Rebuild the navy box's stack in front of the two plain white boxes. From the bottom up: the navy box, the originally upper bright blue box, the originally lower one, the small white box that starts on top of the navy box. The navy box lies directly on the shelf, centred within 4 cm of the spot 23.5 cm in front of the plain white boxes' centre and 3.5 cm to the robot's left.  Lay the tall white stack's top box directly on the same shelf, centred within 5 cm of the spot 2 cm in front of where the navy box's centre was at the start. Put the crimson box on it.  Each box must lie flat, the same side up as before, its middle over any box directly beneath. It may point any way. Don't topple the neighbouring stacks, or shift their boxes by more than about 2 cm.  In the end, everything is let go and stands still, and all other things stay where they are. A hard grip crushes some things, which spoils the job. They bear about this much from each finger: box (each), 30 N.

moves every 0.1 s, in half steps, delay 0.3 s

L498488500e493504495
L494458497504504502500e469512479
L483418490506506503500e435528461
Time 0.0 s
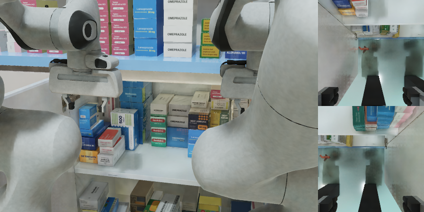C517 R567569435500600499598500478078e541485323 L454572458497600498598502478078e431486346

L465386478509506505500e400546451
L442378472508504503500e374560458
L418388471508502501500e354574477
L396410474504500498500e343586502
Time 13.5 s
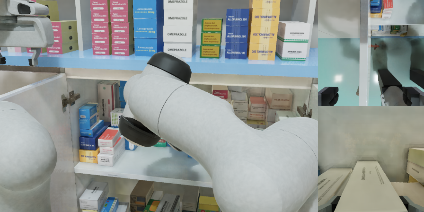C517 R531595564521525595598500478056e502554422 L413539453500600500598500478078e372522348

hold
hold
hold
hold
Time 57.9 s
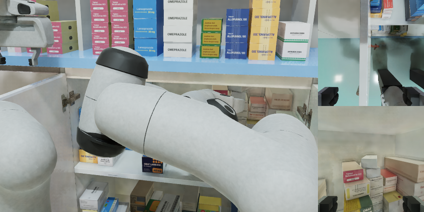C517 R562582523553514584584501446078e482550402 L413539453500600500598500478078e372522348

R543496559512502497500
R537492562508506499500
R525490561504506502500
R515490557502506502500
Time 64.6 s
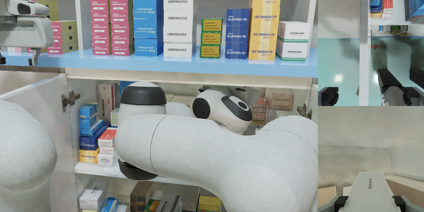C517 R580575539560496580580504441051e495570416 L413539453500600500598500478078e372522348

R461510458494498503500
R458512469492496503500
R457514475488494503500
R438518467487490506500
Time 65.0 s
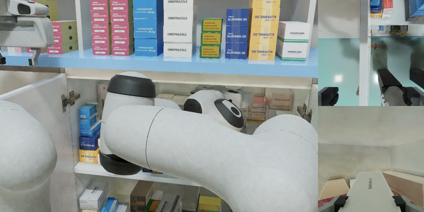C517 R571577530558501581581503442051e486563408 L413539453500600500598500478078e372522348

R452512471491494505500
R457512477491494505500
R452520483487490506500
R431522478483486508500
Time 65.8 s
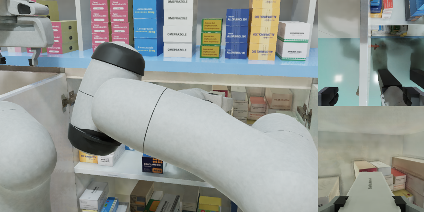C517 R550582522549516586587501451051e479546396 L413539453500600500598500478078e372522348

R477516476479484509500
R493530479475478509500
R501534476469474512500
R508524479471474509500e594402529
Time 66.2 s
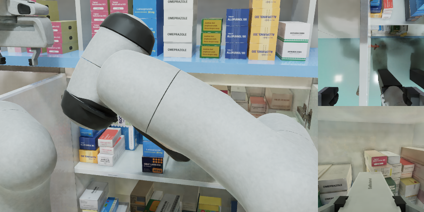C517 R541586517539530587591500459051e483530393 L413539453500600500598500478078e372522348

R500534486473478509500
R495540491475478509500
R500546518483486506500
R501548542490494503500
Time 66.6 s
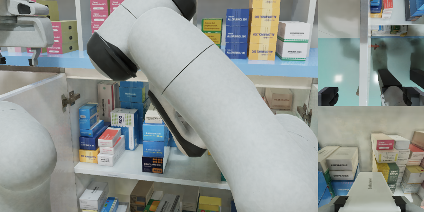C517 R542591514523550584597499474051e497513398 L413539453500600500598500478078e372522348

R493548547
R489548544
R497540547e513538541
R503546556500502500500
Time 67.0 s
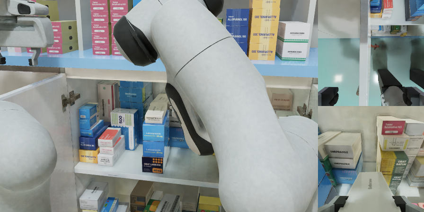C517 R544599517516559579598500481051e508509405 L413539453500600500598500478078e372522348

R496534539
R492532537
R495536541500500502500
R503548558
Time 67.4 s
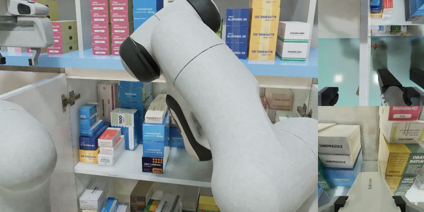C517 R544610528517559579598499480051e510520415 L413539453500600500598500478078e372522348

R499534540502500502500
R494532533500502500500
R492540533
R492542533
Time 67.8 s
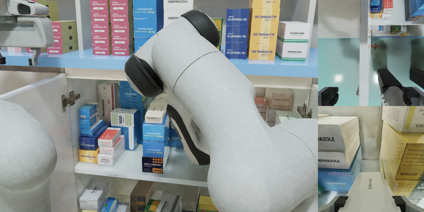C517 R545618537517559579598500479051e511529421 L413539453500600500598500478078e372522348

R495540513495498505500
R495534491489500505500
R488534479475500507500
R485536476467498508500
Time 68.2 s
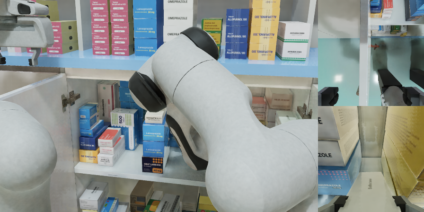C517 R545626542519560578597499477051e513537425 L413539453500600500598500478078e372522348

R489530477462498506500
R494524485468496502500
R488526487476498501500
R485520492482498500500
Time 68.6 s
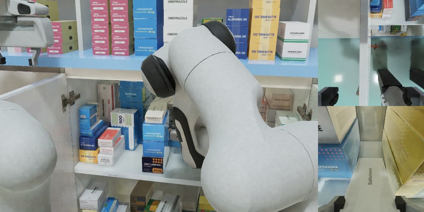C517 R544633539517574566597499476051e522531426 L413539453500600500598500478078e372522348

R487516491484498500500
R489512493484500500500
R491508495488498499500
R491510495494498503500
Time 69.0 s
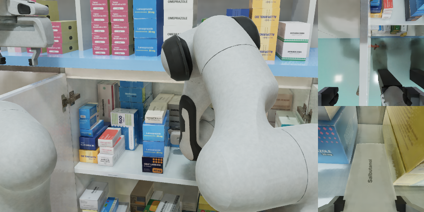C517 R544637537517583554597495477051e532526427 L413539453500600500598500478078e372522348

R489510495499498506500
R489514493499498506500
R489510495498496504516
R490504497500498502516
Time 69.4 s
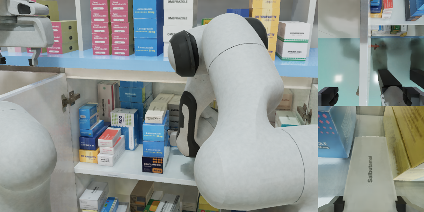C517 R543640536516587547597494477051e537526428 L413539453500600500598500478078e372522348

R492502499500498502510e492500499
R492500499
R492500497
R494500499
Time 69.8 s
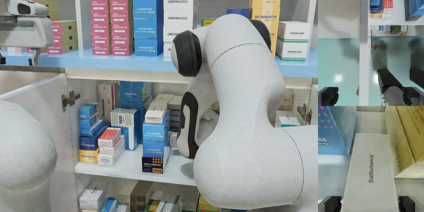C517 R543641535515587546597496477068e538526428 L413539453500600500598500478078e372522348

hold
hold
hold
hold
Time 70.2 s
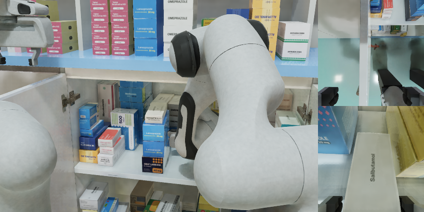C517 R543641535514588546597496478066e537526428 L413539453500600500598500478078e372522348

hold
hold
hold
R499468488506500497500
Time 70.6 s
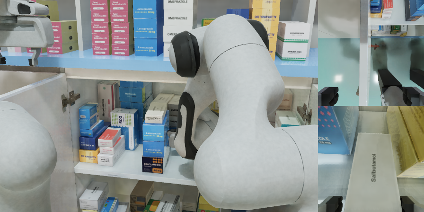C517 R542641535514587546597496478066e537526428 L413539453500600500598500478078e372522348

R499436476514500496500
R507424457524502495513
R516438446528504495513
R525456441534504494507
R527458440538506494500
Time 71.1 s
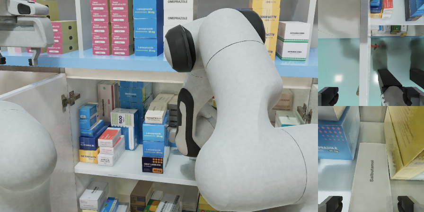C517 R542633532515584553597497478069e531522425 L413539453500600500598500478078e372522348

R515438454539508491500
R504422465537510492500
R486398484535514490500
R483390490533516488500
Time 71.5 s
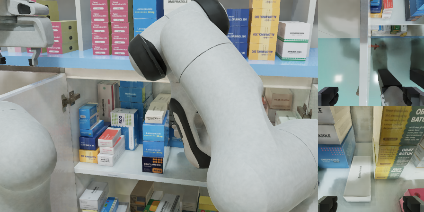C517 R547621521520568571597499474078e512520416 L413539453500600500598500478078e372522348

R491398511533516486500
R505412526533516486500
R528444549529510487500
R535466558523506489500
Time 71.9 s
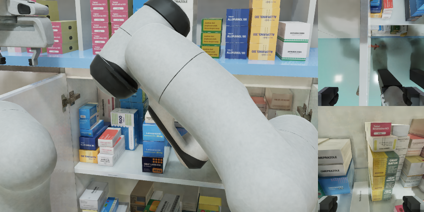C517 R546603518529548583594501466078e495523405 L413539453500600500598500478078e372522348

R539476560521504491500
R535478562517504492500
R527490561511502495500
R523496558508502497500
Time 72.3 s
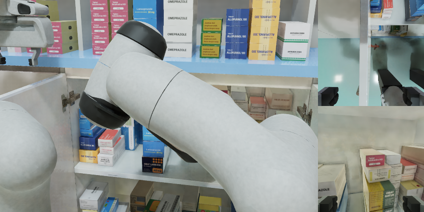C517 R551588527541525588591500458078e487537404 L413539453500600500598500478078e372522348

R524492550508500497500
R517498540
R510500531502500500500
R509500525502500500500e507528511
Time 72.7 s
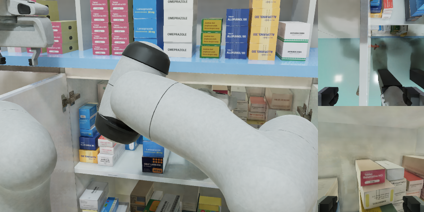C517 R557585538543516589590500456078e490548412 L413539453500600500598500478078e372522348

R509500521e505528509
R508504517
R506502515502500500500
R502498518
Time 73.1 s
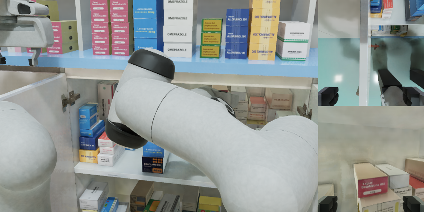C517 R560585544543514589590500456078e494551415 L413539453500600500598500478078e372522348

R504502516
R506502515
R503500510
R499502506
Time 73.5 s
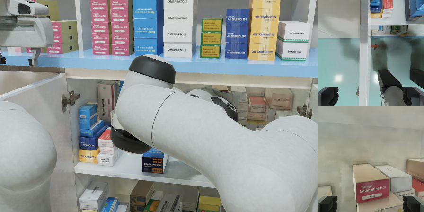C517 R561585546543513589590500457078e495555417 L413539453500600500598500478078e372522348

R496502502
hold
hold
hold
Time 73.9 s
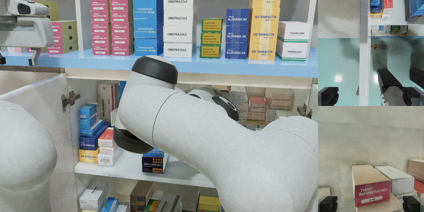C517 R562585548543512589590501457078e497556418 L413539453500600500598500478078e372522348

R510502519500492498500
R522502536500484498500
R534500552500488500500
R530500553
R505500542
R485504526
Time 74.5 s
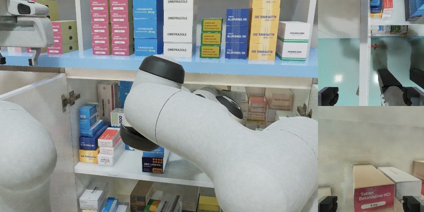C517 R565585552538512592592499462078e501556421 L413539453500600500598500478078e372522348

R486500518
R482498514
R481500508
R484500504
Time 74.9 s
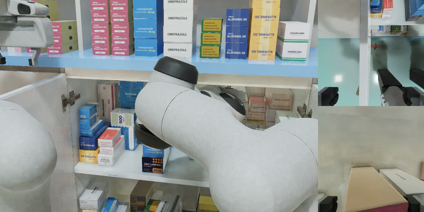C517 R566585559537513592593500462078e508557426 L413539453500600500598500478078e372522348

R486500504
R492500503
R496500500502500500474
R500500500502500500474
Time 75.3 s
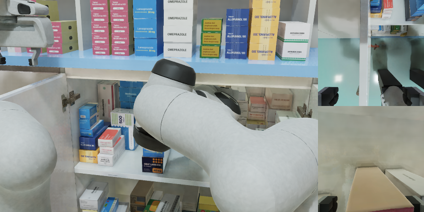C517 R563585562537513592593500463078e507558425 L413539453500600500598500478078e372522348

R500498500500500500489
hold
hold
hold
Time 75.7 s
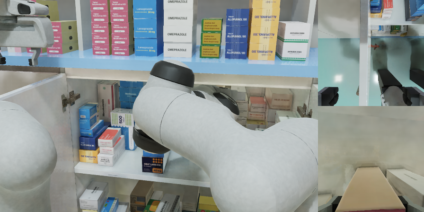C517 R562585562537512592593500462054e506559425 L413539453500600500598500478078e372522348

R498494496502500500500
R495486493504500498500
R497488492
R498496496
hold
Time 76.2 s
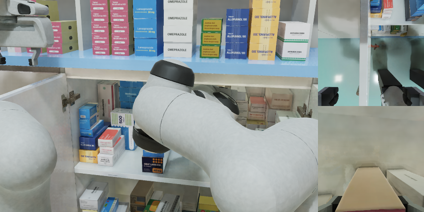C517 R561584562537512592593500462055e506559425 L413539453500600500598500478078e372522348

hold
hold
R487490475506500499500
R474484449508500499500
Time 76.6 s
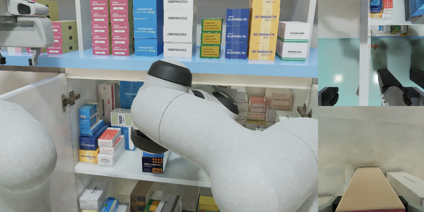C517 R561584561538511592593499462055e504559424 L413539453500600500598500478078e372522348

R471486445506500497500
R469490445
R474488447502502500500
R470490435
R472496451
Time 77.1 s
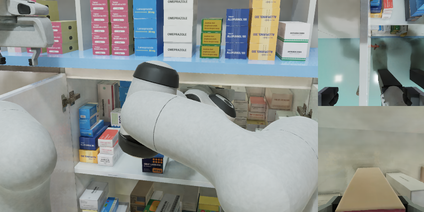C517 R557582554537507593593500463055e498559419 L413539453500600500598500478078e372522348

R472500453
R474502451496502502500
R464506434494502503500
R468504449494502503500
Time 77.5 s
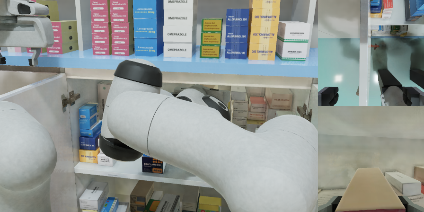C517 R550580542538506592593500462055e488556410 L413539453500600500598500478078e372522348

R474504451492502503500
R478508450490502503500
R468510435487500506500
R472506453492500503500
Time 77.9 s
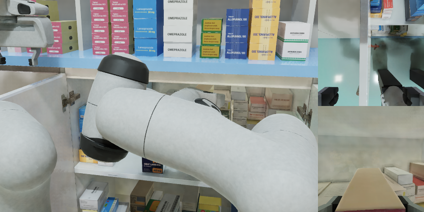C517 R543581532539510592592500461055e481551401 L413539453500600500598500478078e372522348

R491516459483496506500e501442478
R504528461473492509500
R506532451463486514500
R505524455465486514500
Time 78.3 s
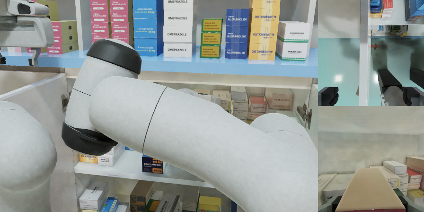C517 R538582522538516591592500461055e477544393 L413539453500600500598500478078e372522348

R506536469465486512500
R509540475467486510500
R507548507477488507500
R506552536486492504500
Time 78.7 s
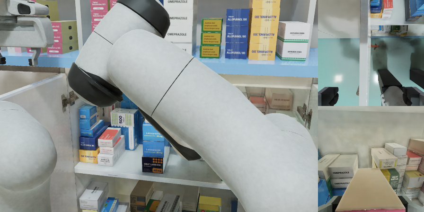C517 R539589513528542586595500469055e488521394 L413539453500600500598500478078e372522348

R503548542494496503500
R501544542
R501538544500496500500
R503548556
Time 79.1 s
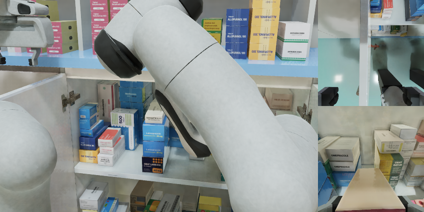C517 R542598515521555581597499475055e499514401 L413539453500600500598500478078e372522348

R503536542e521530540
R501532540e524524533
R501538542498498500500
R501546546
